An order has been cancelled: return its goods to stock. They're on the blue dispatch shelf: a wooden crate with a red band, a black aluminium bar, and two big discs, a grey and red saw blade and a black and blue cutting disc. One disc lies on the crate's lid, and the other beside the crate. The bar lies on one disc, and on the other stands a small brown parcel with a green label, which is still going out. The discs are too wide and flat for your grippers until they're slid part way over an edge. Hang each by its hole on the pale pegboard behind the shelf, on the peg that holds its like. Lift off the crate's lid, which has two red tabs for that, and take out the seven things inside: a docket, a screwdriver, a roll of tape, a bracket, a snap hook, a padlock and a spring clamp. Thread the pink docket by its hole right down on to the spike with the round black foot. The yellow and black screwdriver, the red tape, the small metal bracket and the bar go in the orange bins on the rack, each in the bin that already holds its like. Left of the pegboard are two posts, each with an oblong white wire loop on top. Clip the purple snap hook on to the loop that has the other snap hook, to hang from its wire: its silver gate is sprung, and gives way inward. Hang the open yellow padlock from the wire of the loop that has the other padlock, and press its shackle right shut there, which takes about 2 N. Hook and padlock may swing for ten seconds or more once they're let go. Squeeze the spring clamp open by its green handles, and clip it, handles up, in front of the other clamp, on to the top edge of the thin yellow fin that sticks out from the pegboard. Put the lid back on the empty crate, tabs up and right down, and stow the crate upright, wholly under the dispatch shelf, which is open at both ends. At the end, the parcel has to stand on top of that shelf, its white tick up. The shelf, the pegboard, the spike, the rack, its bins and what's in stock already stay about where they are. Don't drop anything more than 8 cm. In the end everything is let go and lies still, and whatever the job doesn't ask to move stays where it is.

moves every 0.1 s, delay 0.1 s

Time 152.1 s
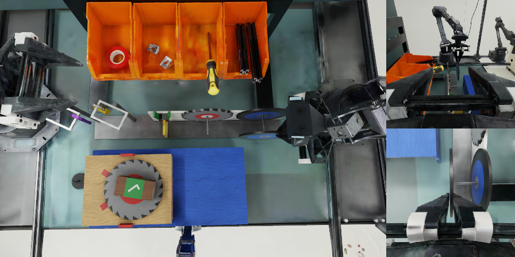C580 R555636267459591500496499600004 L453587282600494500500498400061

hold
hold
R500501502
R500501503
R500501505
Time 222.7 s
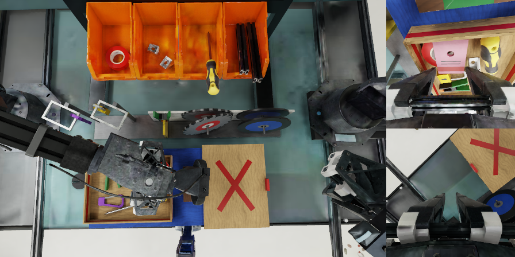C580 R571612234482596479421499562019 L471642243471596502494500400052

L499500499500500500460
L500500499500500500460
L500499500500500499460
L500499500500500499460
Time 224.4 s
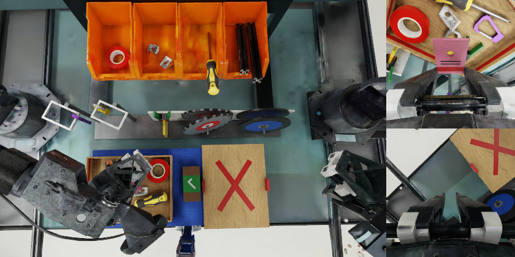C580 R571612234482596479421499562019 L457630245485596525415500448043

L480496501500542499490
L480497500500542499490
L480497499500542498490
L480499497499542498490
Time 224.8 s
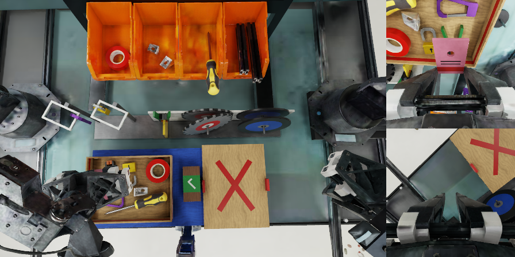C580 R571612234482596479421499562019 L449630246501596529400501500043

L480500496500542499490
L480501495500542499490
L480502494500542499490
L480503493500542500490
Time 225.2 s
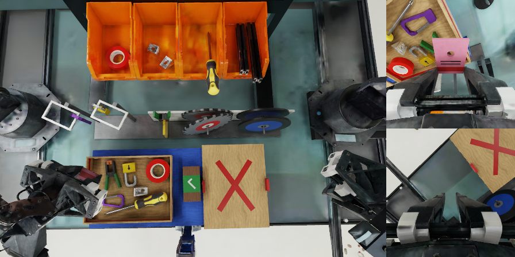C580 R571612234482596479421499562019 L443630245515596525411501547043

L480503492500542500490
L480504491500542500490
L480505489500542499490
L480507489500541500490
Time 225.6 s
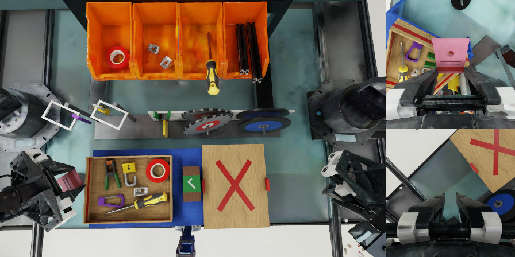C580 R571612234482596479421499562019 L435630242527596512455502589043

L480508488500541500490
L486520491501529501490
L491531493501519501490
L497541497501509501490
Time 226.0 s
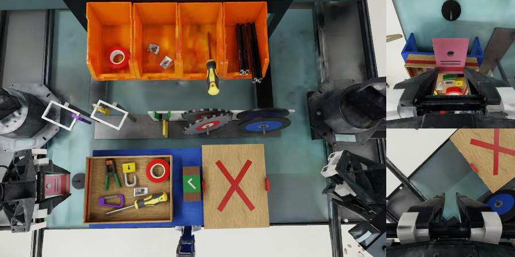C580 R571612234482596479421499562019 L430634239531595500491502600043

L500547500502503502490
L502545501
L503541501
L503531502
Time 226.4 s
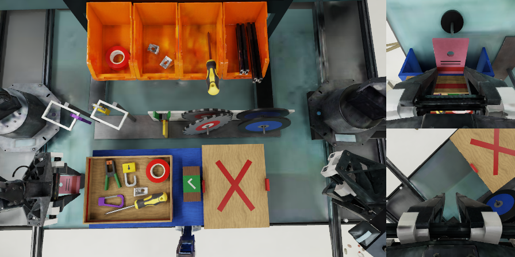C580 R571612234482596479421499562019 L430649237530595498498502600043

L502522503
L501514504
L500509504
L500507504
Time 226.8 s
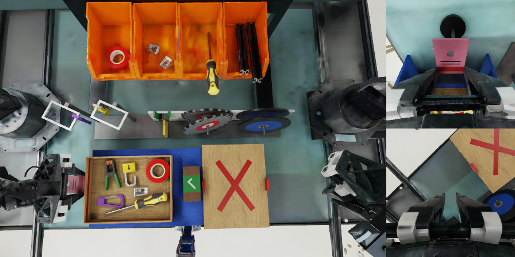C580 R571612234482596479421499562019 L431653237530595498498502600043

L500506503
L500506504
L500506504
L500504503
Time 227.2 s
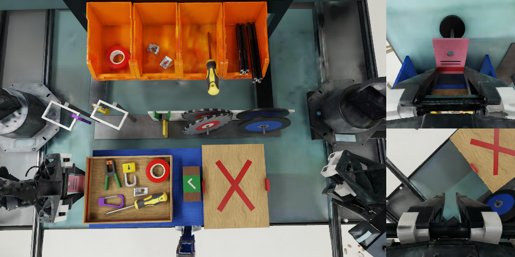C580 R571612234482596479421499562019 L431654238530596499498501600043

L500502501
hold
hold
hold
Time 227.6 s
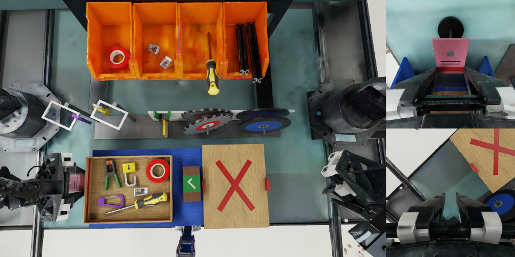C580 R571612234482596479421499562019 L431654238529596500497501600043

hold
L500501500
hold
L500504500
L500506501
L499510501
L500513501
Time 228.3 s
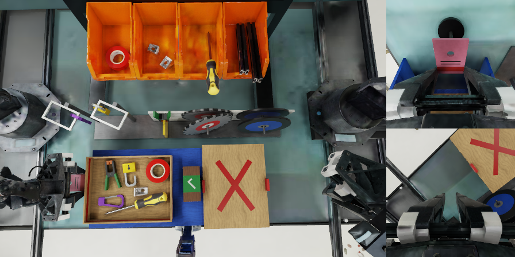C580 R571612234482596479421499562019 L431656238529596500496501600043

L500516501
L499517500
L499518500
L499518501
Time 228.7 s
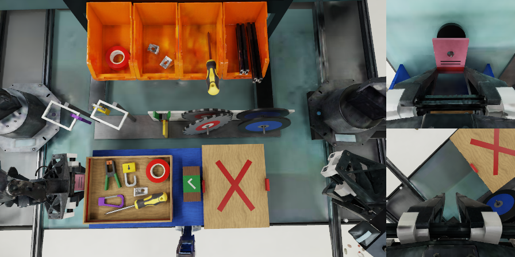C580 R571612234482596479421499562019 L431662238529596500496501600043

L499516501
L499514501
L499510501
L499507501
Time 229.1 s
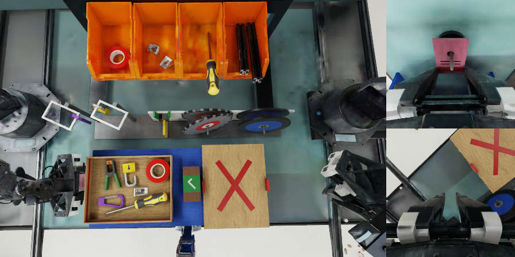C580 R571612234482596479421499562019 L431666238529596500496501600043

L499504501
L499502501
hold
L499501501
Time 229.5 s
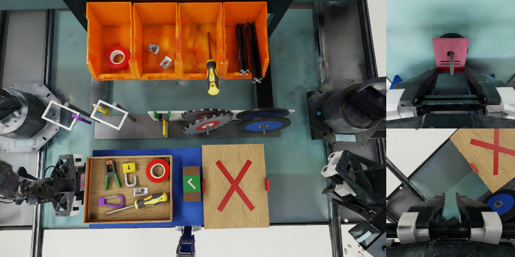C580 R571612234482596479421499562019 L431668238529596500496501600043

L499500501500501500514
L499500501500501500512
L499500502500501500509
hold
hold
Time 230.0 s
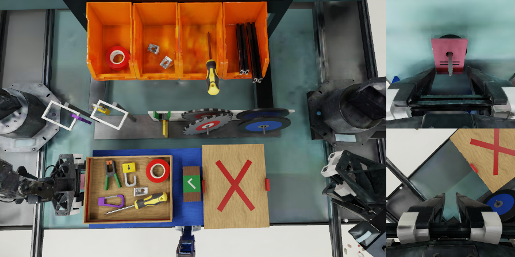C580 R571612234482596479421499562019 L430668238529596500497501600053

hold
L502490496499500499500
L503482493498500498500
L501467493498500498500
